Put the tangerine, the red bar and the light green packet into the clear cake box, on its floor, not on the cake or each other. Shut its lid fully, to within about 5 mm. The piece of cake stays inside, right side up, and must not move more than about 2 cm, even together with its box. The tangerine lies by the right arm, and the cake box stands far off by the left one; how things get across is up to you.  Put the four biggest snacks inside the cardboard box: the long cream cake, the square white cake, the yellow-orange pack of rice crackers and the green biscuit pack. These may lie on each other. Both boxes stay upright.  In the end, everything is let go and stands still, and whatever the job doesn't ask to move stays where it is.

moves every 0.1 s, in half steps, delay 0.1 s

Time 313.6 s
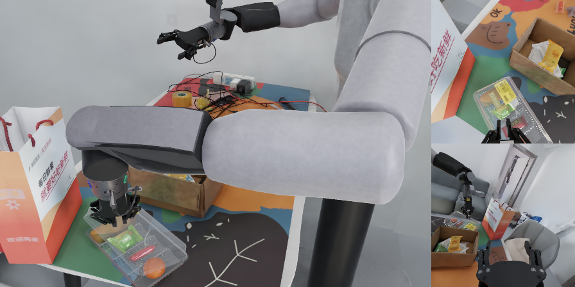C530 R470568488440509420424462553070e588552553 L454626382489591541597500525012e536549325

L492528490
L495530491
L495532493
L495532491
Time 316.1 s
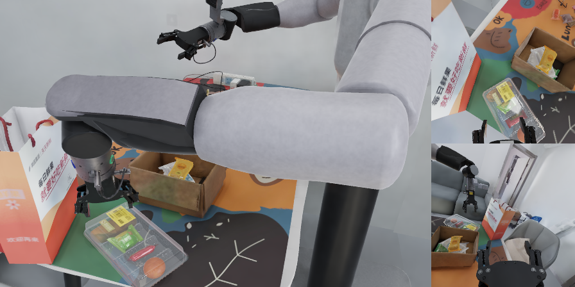C530 R470568488440509420424462553070e588552553 L452614380490591541597500525070e534544324

hold
hold
hold
hold
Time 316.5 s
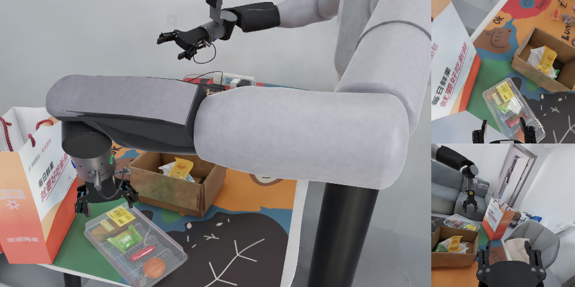C530 R470568488440509420424462553070e588552553 L452614380490591541597500525070e534544324

done
